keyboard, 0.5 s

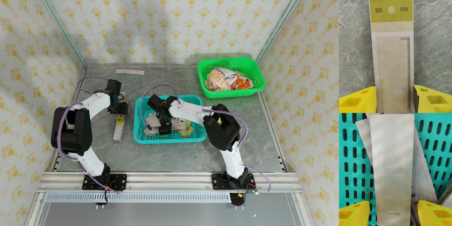R -33 826 378, -16 99 1, -16 -4 99, 50. L -265 816 477, 1 96 27, 100 0 -6, 34. Camera 855, 0 87 50, 100 0 0

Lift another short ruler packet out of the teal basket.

R> a1 w1 x22 L> z18
